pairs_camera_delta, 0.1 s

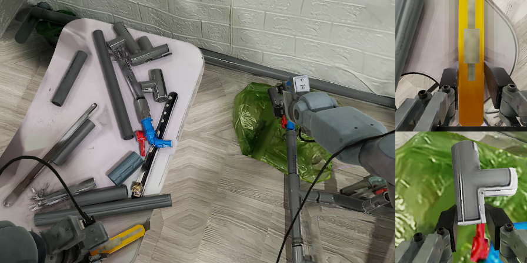R 252 -71 1296, -10 -7 99, 98 -18 8, 29. L -200 251 893, 30 22 93, 49 80 -34, 27. Camera 1196, 0 -39 -92

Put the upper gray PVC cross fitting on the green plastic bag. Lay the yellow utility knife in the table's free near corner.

R: position x=+3 y=+3 z=+4 rotation rx=+0.0 ry=+0.3 rz=-0.1 grip=-29 | L: position x=+0 y=+0 z=+0 rotation rx=-0.1 ry=-0.1 rz=+0.0 grip=-27
